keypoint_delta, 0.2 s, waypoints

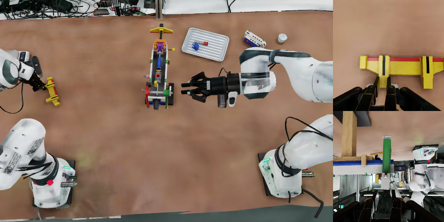R 77 924 544, -97 24 4, -4 -1 -100, 30. L -669 1203 719, 23 97 10, 42 0 -91, 18. Camera 1221, 0 90 43, 100 0 0

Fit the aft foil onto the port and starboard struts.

R500500500500501505499501496 L500499498492500514507501482
